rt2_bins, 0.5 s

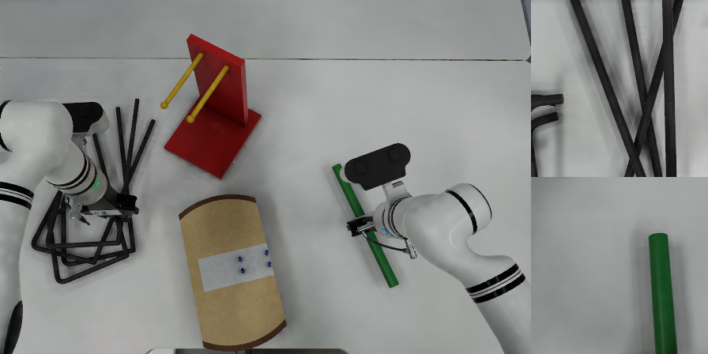R 376 -184 33, 24 9 -97, 36 -93 0, 18. L 379 242 62, -4 -6 -100, 1 -100 6, 8. Camera 156 -1 864, 34 -1 -94, 0 -100 1

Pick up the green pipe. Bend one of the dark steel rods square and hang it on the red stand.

0 135 108 137 119 140 61 255 107 93 141 128 120 61 255
